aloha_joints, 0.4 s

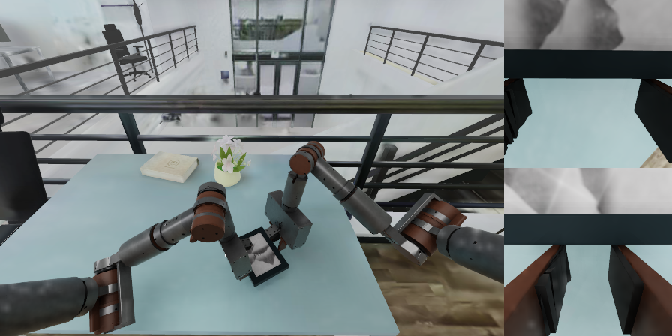R joints -37 86 54 -78 45 114 -63, 547 -79 66, -7 12 -99, 88 48 0, 27. L joints -126 -102 149 -102 -27 118 -25, 480 46 66, 7 -12 -99, -88 -48 0, 72. Torso joints 426. Base. Camera 148 -2 646, 80 1 -60, 1 -100 0
[-2.197, -1.773, 2.604, -1.786, -0.478, 2.057, -0.438, 1.00, -0.639, 1.496, 0.941, -1.354, 0.782, 1.986, -1.094, 0.37, 0.426, 0.000, 0.000, 0.000]

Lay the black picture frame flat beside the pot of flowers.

[-2.197, -1.774, 2.604, -1.786, -0.478, 2.057, -0.438, 1.00, -0.638, 1.496, 0.941, -1.354, 0.782, 1.986, -1.095, 0.36, 0.426, 0.016, 0.011, 0.008]
